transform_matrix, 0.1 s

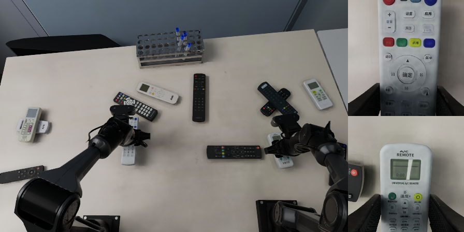R 212 -338 59, 16 3 -99, 11 -99 -1, 49. L 288 177 53, 14 -1 -99, -7 -100 0, 48. Camera 5 12 886, 40 0 -92, -7 -100 -4
right matrix: 0.981 0.112 0.159 0.212 0.109 -0.994 0.028 -0.338 0.161 -0.011 -0.987 0.059; gripper: 0.049
left matrix: 0.987 -0.074 0.141 0.288 -0.074 -0.997 -0.007 0.177 0.141 -0.003 -0.990 0.053; gripper: 0.048

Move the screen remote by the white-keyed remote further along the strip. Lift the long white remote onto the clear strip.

right matrix: 0.981 -0.094 0.172 0.206 -0.093 -0.996 -0.014 -0.365 0.172 -0.002 -0.985 0.035; gripper: 0.034
left matrix: 0.982 -0.082 0.168 0.276 -0.081 -0.997 -0.014 0.166 0.169 0.000 -0.986 0.034; gripper: 0.032
